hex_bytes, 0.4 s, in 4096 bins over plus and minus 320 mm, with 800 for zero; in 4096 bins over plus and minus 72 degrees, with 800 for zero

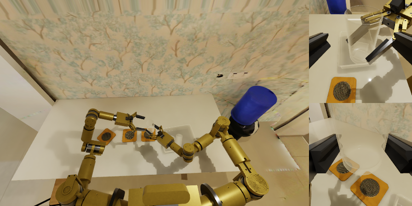R -55 957 512, -65 29 70, 73 0 68, 62. L -87 889 507, 88 47 4, 5 -1 -100, 91. Camera 1281, -2 78 62, 100 2 0

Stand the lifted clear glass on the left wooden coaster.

80E7F58077F77FF7FF6E87FF80281E7FD803800000
